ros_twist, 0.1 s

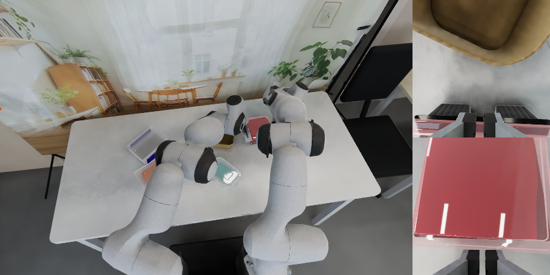R 656 -417 63, -4 28 -96, 99 16 0, 5. L 628 -241 64, 4 -27 -96, 99 16 -1, 7. Camera -131 20 1182, 55 -4 -83, -10 -99 -2

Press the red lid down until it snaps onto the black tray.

right_twist: {linear: {x: 0.012, y: 0.006, z: -0.004}, angular: {x: 0.05, y: -0.03, z: 0.02}}
right_gripper: {position: 0.007}
left_twist: {linear: {x: -0.002, y: -0.003, z: 0.000}, angular: {x: 0.00, y: 0.00, z: 0.00}}
left_gripper: {position: 0.007}
